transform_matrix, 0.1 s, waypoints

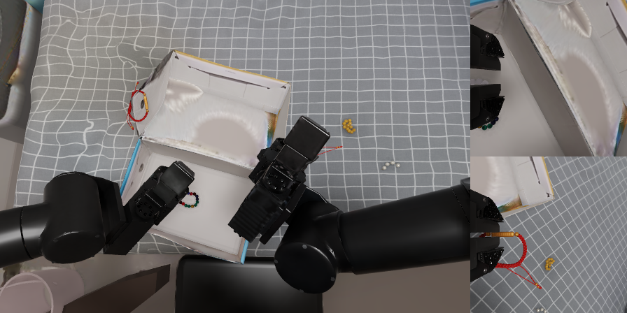R 440 -92 276, 52 -33 -79, -58 -82 -4, 6. L 387 191 171, 46 -6 -89, -62 -73 -28, 19. Camera 304 2 868, 20 5 -98, 2 -100 -5
right matrix: 0.629 -0.576 0.522 0.440 -0.478 -0.816 -0.325 -0.092 0.613 -0.045 -0.789 0.276; gripper: 0.006
left matrix: 0.634 -0.623 0.459 0.387 -0.679 -0.732 -0.056 0.191 0.371 -0.276 -0.887 0.171; gripper: 0.019

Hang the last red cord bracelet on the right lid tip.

right matrix: 0.622 -0.576 0.530 0.442 -0.475 -0.816 -0.329 -0.091 0.622 -0.047 -0.782 0.278; gripper: 0.000
left matrix: 0.581 -0.720 0.380 0.360 -0.748 -0.656 -0.099 0.188 0.321 -0.227 -0.920 0.147; gripper: 0.023
